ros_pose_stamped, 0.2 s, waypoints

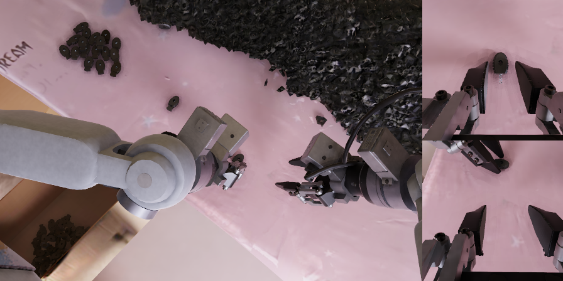R 500 -113 40, -5 71 -71, 100 8 0, 46. L 483 -25 14, 58 -7 -81, -10 -99 0, 30. Camera 88 -255 973, 37 27 -89, 58 -81 0
right_pose: {position: {x: 0.5004, y: -0.1132, z: 0.0396}, orientation: {x: -0.628, y: -0.677, z: -0.260, w: 0.281}}
right_gripper: {position: 0.0456}
left_pose: {position: {x: 0.4825, y: -0.0250, z: 0.0144}, orientation: {x: 0.950, y: -0.049, z: 0.307, w: 0.018}}
left_gripper: {position: 0.0298}

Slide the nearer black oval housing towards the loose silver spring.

right_pose: {position: {x: 0.5009, y: -0.1136, z: 0.0398}, orientation: {x: -0.627, y: -0.678, z: -0.260, w: 0.282}}
left_pose: {position: {x: 0.4852, y: -0.0234, z: 0.0089}, orientation: {x: 0.950, y: -0.051, z: 0.308, w: 0.016}}
left_gripper: {position: 0.0096}
